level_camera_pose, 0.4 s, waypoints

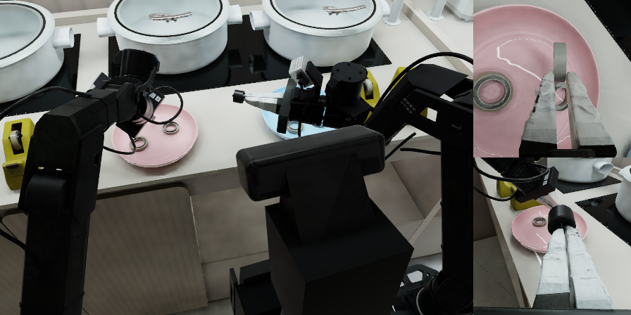R 25 487 555, -97 0 26, 26 0 97, 4. L -204 593 624, -10 73 67, 59 -50 63, 10. Camera 658, 0 77 64, 100 0 0
R506622389403500526526500597004 L449648406490573567559450563010

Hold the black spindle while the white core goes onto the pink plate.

R506622389403500526526500597000 L449652406490574566556450566000
